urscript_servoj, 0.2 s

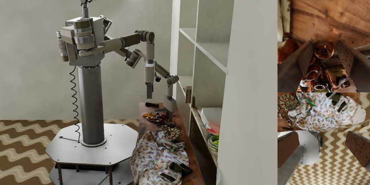R joints 7 33 -112 -84 -92 -124, 433 -373 426, 1 2 -100, -1 -100 -2, 84. L joints 33 87 -29 105 -61 122, 549 192 16, 1 0 -100, 46 -89 1, 44. Camera 512 -1775 941, -9 93 -34, 100 10 0
servoj([0.1152, 0.5818, -1.9488, -1.4711, -1.6141, -2.1672]) # right
rq_move(0) # right
servoj([0.5697, 1.5177, -0.5120, 1.8409, -1.0609, 2.1364]) # left
rq_move(121) # left

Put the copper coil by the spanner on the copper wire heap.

servoj([0.1149, 0.5781, -1.9452, -1.4718, -1.6147, -2.1756]) # right
servoj([0.5701, 1.5123, -0.5148, 1.8416, -1.0606, 2.1279]) # left
rq_move(125) # left
